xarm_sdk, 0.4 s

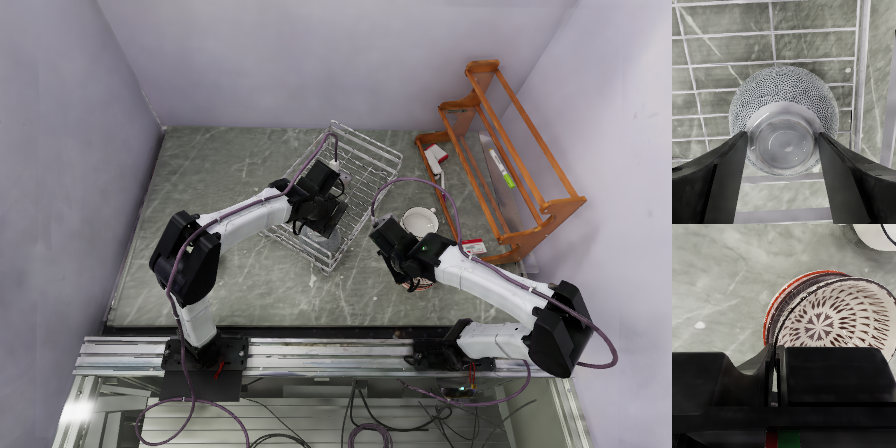R 192 -176 101, 47 -2 -88, 42 -88 24, 4. L 318 32 112, 42 -31 -85, -59 -81 1, 60. Camera -189 29 957, 52 -4 -86, 0 -100 4
right.set_servo_cartesian([192.2, -176.5, 100.6, 164.5, -23.9, 31.8])
right.set_gripper_position(36)
left.set_servo_cartesian([318.0, 32.1, 111.9, 179.5, -31.5, -35.9])
left.set_gripper_position(557)

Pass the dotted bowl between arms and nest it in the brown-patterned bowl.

right.set_servo_cartesian([192.1, -173.8, 97.5, 164.6, -23.6, 32.0])
right.set_gripper_position(0)
left.set_servo_cartesian([318.2, 32.5, 109.2, 179.6, -31.5, -36.0])
left.set_gripper_position(548)
